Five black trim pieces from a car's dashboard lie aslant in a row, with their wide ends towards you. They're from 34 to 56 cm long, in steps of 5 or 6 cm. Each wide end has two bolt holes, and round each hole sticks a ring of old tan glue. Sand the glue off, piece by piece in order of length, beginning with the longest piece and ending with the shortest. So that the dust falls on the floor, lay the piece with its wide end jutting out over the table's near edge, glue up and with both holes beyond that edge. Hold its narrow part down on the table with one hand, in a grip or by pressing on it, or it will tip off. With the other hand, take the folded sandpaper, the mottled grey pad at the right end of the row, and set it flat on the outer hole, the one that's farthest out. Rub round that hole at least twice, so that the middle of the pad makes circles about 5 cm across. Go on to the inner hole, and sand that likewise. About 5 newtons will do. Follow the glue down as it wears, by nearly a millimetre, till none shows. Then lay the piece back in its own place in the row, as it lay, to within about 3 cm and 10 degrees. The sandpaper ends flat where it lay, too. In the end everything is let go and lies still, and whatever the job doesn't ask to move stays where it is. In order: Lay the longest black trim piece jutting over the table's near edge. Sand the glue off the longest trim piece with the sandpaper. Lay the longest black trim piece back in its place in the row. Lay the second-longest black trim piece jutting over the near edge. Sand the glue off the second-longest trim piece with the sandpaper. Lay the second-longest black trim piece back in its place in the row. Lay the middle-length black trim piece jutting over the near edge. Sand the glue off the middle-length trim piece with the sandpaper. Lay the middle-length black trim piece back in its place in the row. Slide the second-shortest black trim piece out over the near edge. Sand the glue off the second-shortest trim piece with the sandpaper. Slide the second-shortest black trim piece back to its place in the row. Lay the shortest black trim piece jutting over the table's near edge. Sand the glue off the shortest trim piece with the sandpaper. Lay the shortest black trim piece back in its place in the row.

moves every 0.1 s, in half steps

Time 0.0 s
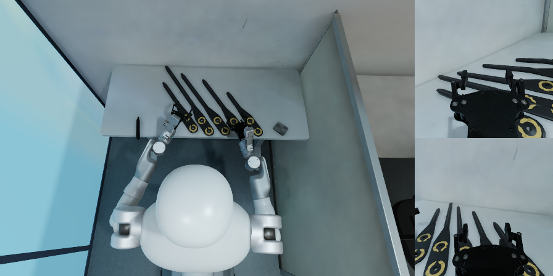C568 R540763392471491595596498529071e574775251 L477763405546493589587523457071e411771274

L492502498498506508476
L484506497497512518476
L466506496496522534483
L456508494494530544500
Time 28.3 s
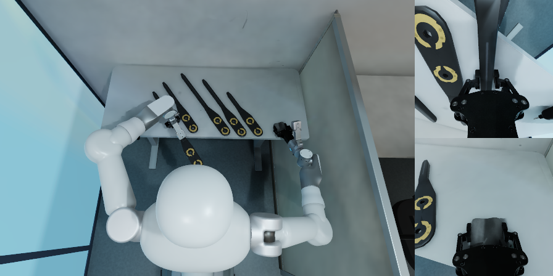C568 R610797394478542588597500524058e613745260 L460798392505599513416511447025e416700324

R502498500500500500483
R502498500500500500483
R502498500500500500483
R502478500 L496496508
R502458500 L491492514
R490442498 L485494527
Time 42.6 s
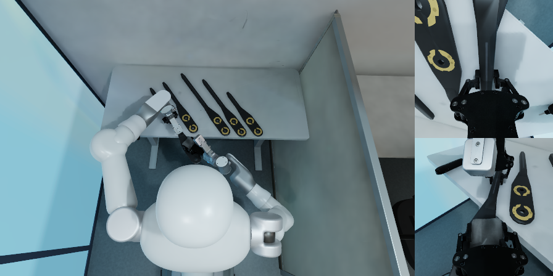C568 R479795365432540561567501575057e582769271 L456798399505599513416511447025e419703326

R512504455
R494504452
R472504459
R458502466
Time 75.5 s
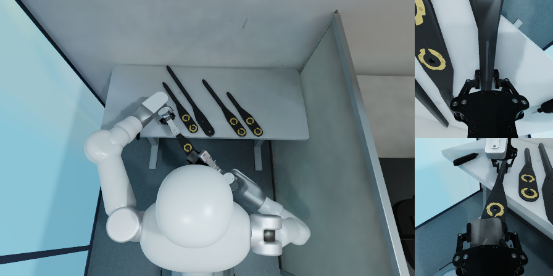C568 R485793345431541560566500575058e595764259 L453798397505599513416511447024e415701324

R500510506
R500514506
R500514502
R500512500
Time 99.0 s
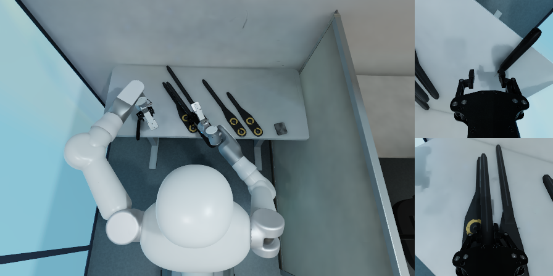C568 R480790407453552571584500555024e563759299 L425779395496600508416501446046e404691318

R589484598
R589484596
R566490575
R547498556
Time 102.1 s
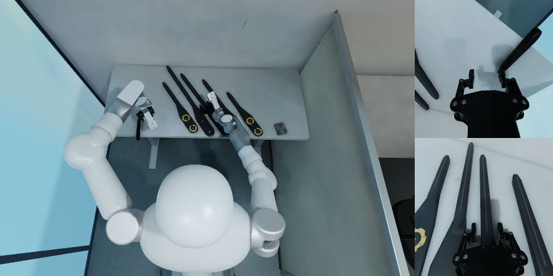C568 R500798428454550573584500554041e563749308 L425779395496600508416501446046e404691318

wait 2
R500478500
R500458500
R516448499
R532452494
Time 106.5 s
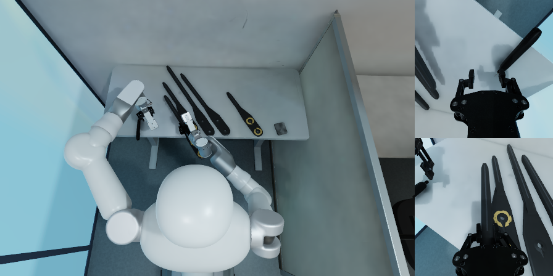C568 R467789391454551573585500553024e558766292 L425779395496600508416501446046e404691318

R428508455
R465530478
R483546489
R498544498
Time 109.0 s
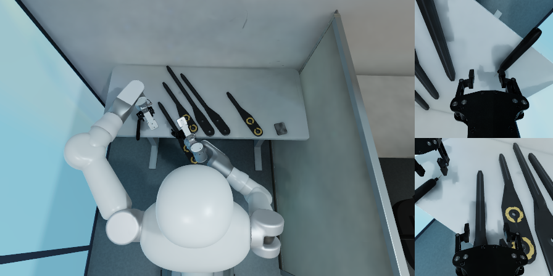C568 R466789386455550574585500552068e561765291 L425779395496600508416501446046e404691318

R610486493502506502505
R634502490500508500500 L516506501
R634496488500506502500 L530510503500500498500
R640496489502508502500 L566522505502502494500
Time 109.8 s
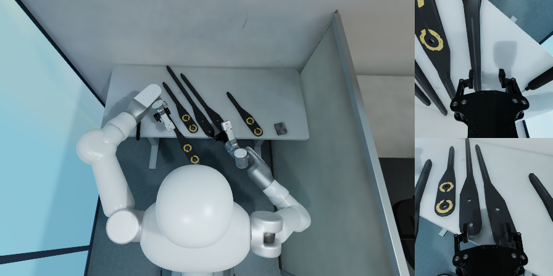C568 R519788383463549579591499542070e597759272 L446786398502599512416508447046e412694322

R638498489502506502500e567458433 L554520501
R640500489502508502500 L524510501
R642502489500508500500 L510506500
R640500489500508500500
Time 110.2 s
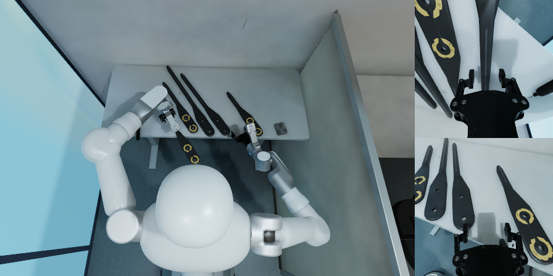C568 R552788382468547582593500536070e612747259 L453788398503599513416510447046e416695324

R642500491502508500500
R642502489502508500500
R644504489500508500500
R642504491500508500500
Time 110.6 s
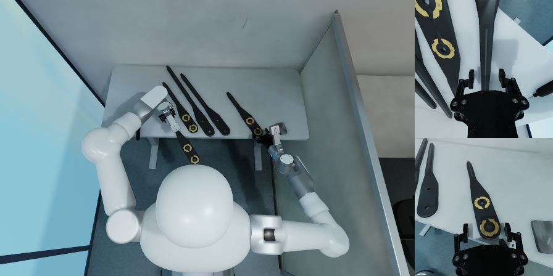C568 R581788380473546584595500531070e620733251 L453788398503599513416510447046e416695324

R642504491500508500500e517456477
R638504489500508500500
R634504490502508500500
R600504493
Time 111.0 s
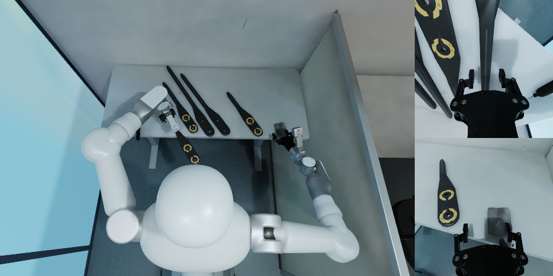C568 R608788378477546586597500526070e622726248 L453788398503599513416510447046e416695324

R570504495500504500500
R530498499
R506496500
R492500498
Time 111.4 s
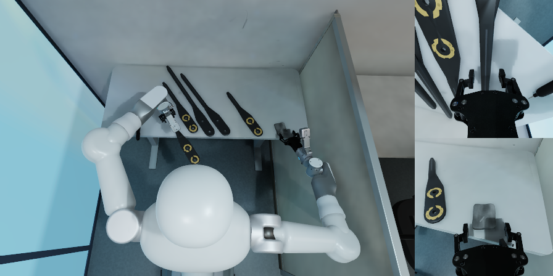C568 R615788378479546586597499524070e622725248 L453788398503599513416510447046e415695324

R492500500
R492498500
R492498500
R494500500
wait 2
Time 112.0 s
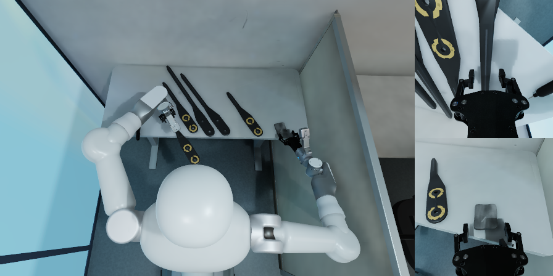C568 R614788378478546586597500524070e622726249 L453788398503599513416510447046e416696324

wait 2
R497504516 L502512502500502498492
R492510534502502500500 L504526502500502498492
R485516555504506502500 L502536502500500500495
R483518569506508504500 L504538502
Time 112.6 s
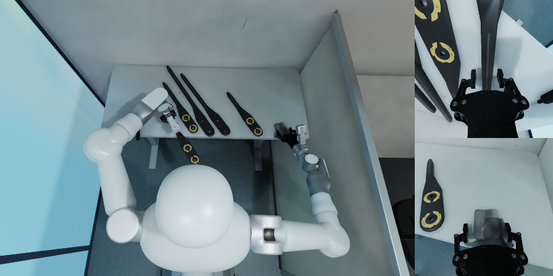C568 R612791386480544587597500523070e619734252 L454793398505599513416511447039e416698324

R489520557506506504500 L500534502
R494522538 L498530500
R499526522 L498518500500502502472
R497526516 L498508500500502502472
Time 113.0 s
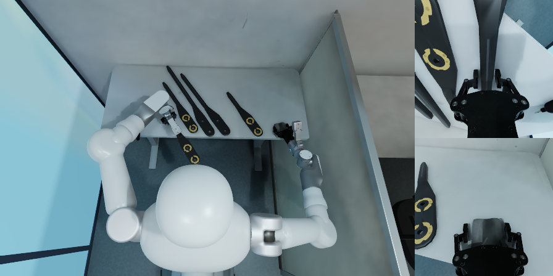C568 R610796393481542589598500521070e615743259 L454798398505599513416511447027e417701325

R498516508 L500502500500502502481
R498506504 L500502500500500502488
R502502500500500500470 L498502500500500500488
R500502500500500500470 L498500500500500500488
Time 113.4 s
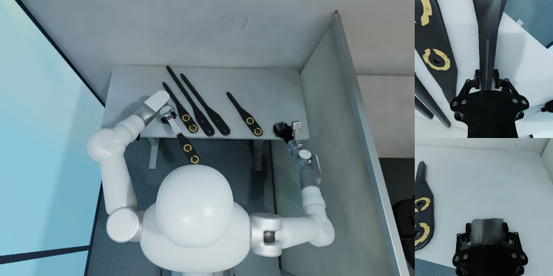C568 R610797394481542589598500521060e614744260 L454798399505599513416511447024e418701325

R500502500498500500479
R500502500498500500483
R500502500500500500483
R500502498500500500483
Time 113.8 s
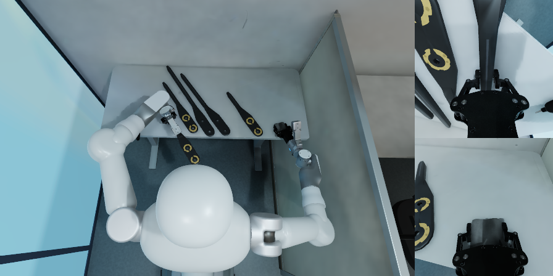C568 R610797394481542589598500521058e614744260 L454798399505599513416511447024e418701325

hold
hold
R500482500 L500502500
R500462500
R492446496502498498490
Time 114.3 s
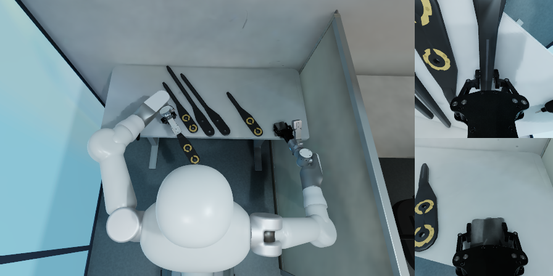C568 R609793393480543588598501521058e615742259 L454798399505599513416511447024e418701325

R478444491
R439466477502492500490
R408486466502486500490
R386500455500482500490
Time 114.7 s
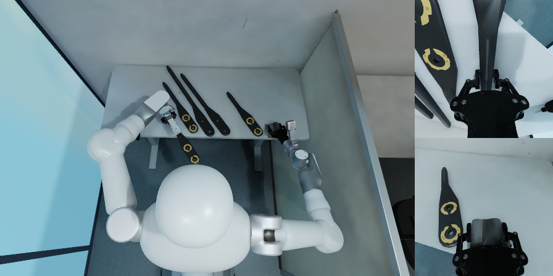C568 R595788388474542587596500528058e618738254 L454798399505599513416511447024e418701325

R378496452500482500490
R371496450502482500490
R369498450502482500490
R369500450500480500490
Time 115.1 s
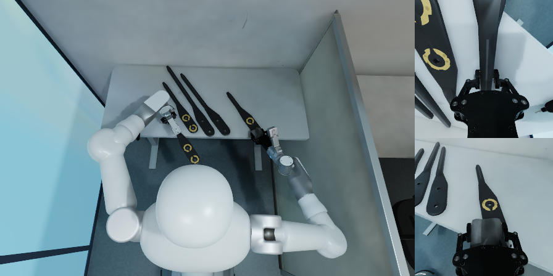C568 R570788378464542583592500540058e618737251 L454798399505599513416511447024e418701325

R371498450500480502490
R371496450502482502490e484532493
R369498450502482500490e480540495
R368496450500482502490
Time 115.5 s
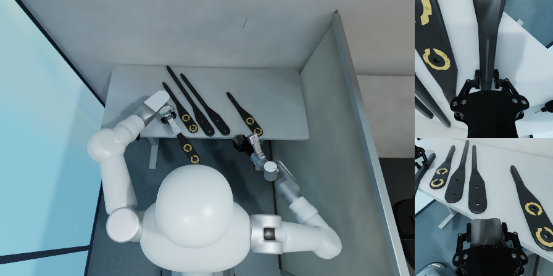C568 R544788368453542577585500552058e615743250 L454798399505599513416511447024e418701325

R370494452500482502490
R370490454502482502490
R370492454502482502490
R370492452502482502490
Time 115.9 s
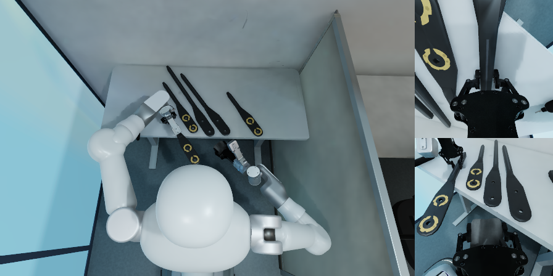C568 R518789357443543570578500563058e609752252 L454798399505599513416511447024e418701325

R370492452502482504490
R372492454502482504490
R374492454502482502490
R396498463502486502490
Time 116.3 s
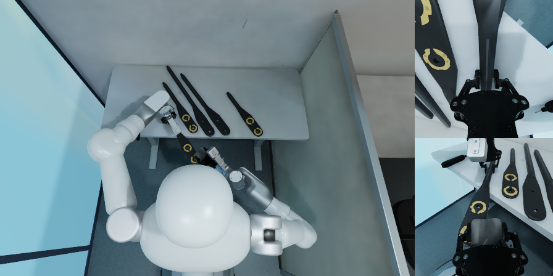C568 R493788348434541563569500572058e600761257 L454798399505599513416511447024e418701325

R417504472502488502490
R457520488
R486526497
R500518502
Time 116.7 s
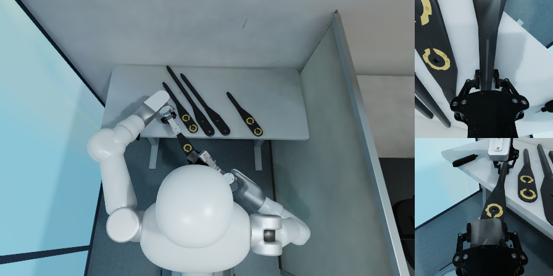C568 R485792345432541561566500575058e595764259 L454798399505599513416511447024e418701325

R498506500
R498496502
R498496502
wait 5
R500506502
R502512502
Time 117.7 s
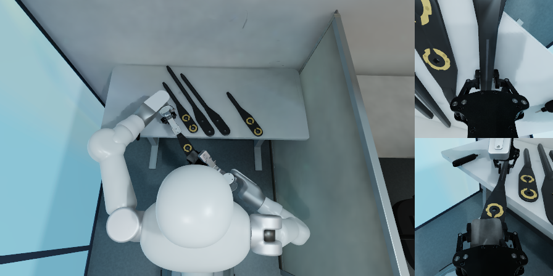C568 R485793345432540561566500575058e595764259 L454798399505599513416511447024e418701325

R502514502
R500514500
R500514498
R500512498
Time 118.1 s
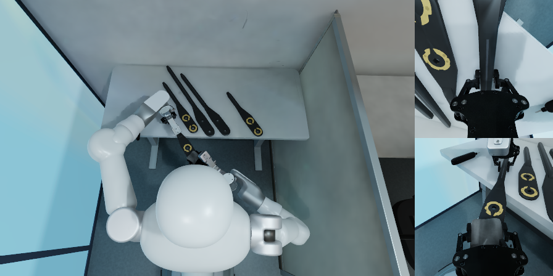C568 R485795346432540561566500575058e595765259 L454798399505599513416511447024e418701325

R504508500
R508506502
R504506508
R499506514
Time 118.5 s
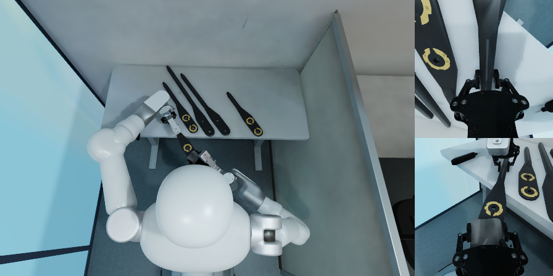C568 R485795347431540561566500575058e594765259 L454798399505599513416511447024e418701325

R488506511
R480508503
R477508487
R479508475
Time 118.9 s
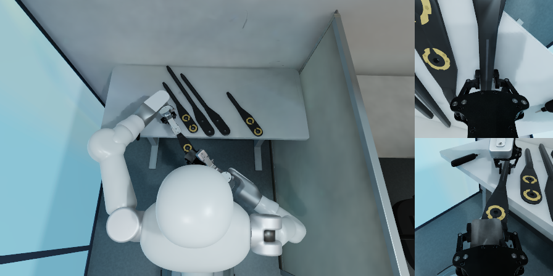C568 R481795347432540561567499575058e592766260 L454798399505599513416511447024e418701325

R490508458
R500508450
R524508463
R541508474
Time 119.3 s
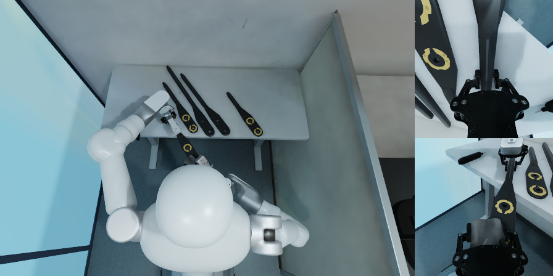C568 R483795340431540561566500575058e594765256 L454798399505599513416511447024e418701325

R550508496
R549506510
R537506530
R526506543
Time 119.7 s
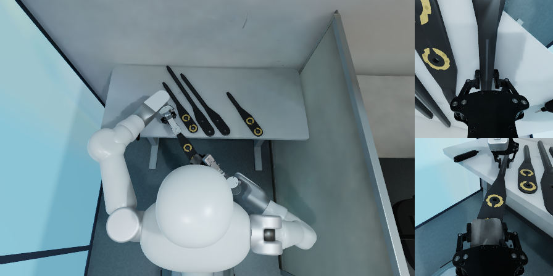C568 R490795342431540560566501575058e599761256 L454798399504599513416511447024e418701325

R508506550
R494506548
R476506535
R463506524
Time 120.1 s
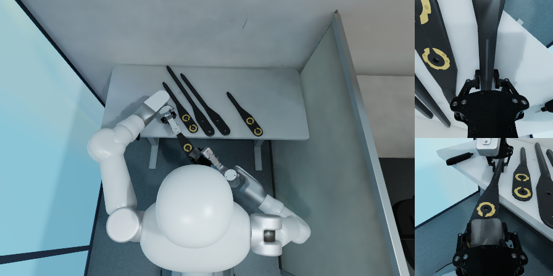C568 R487795351431540561566500575058e595764261 L454798399505599513416511447024e418701325

R456506500
R457506484
R468508465
R480508455
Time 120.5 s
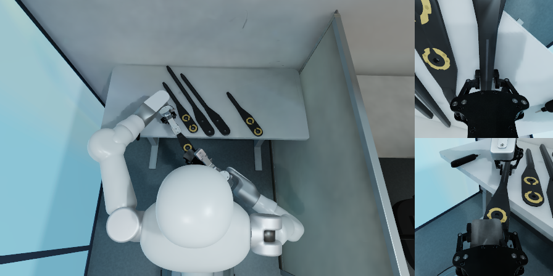C568 R480795348432540561566499575058e590767261 L454798399505599513416511447024e418701325

R498508450
R514508449
R534508462
R545508474
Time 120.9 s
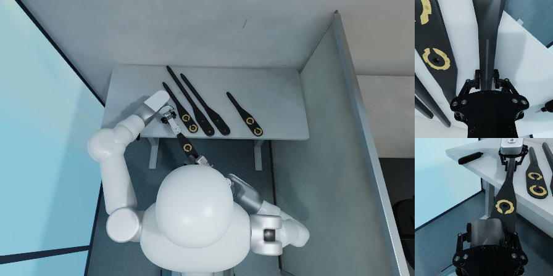C568 R483795340431540561566500575058e594765256 L454798399505599513416511447024e418701325

R550508496e531478477
R549508512e525482485
R539506530
R528506541
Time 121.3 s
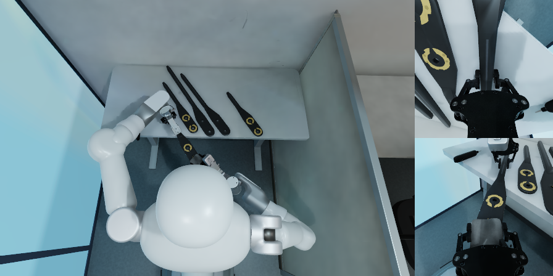C568 R490795342431540560566501575058e598762255 L454798399504599513416511447024e418701325

R508506548
R492506548
R474506535
R463506522
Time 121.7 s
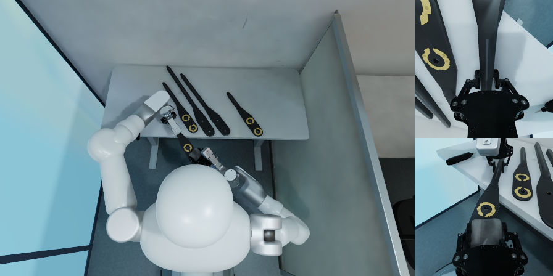C568 R487795351431540561566500575058e594765260 L454798399505599513416511447024e418701325

R458508500
R459508486
R468508467
R478508455
